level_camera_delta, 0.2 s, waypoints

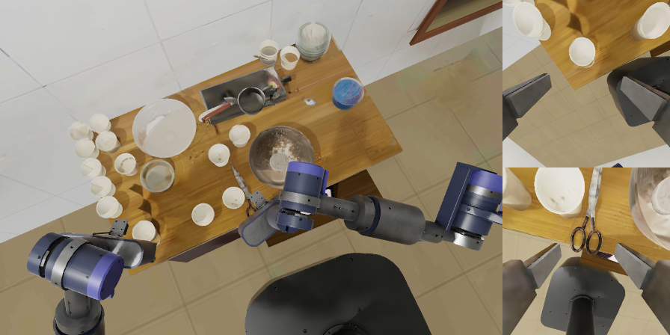R 16 862 139, -15 97 21, 78 -1 62, 68. L -274 784 48, 1 100 9, 99 0 -11, 89. Camera 922, -1 96 28, 100 1 0

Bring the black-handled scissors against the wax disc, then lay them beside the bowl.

R519455493500500500506 L500500500500500500501
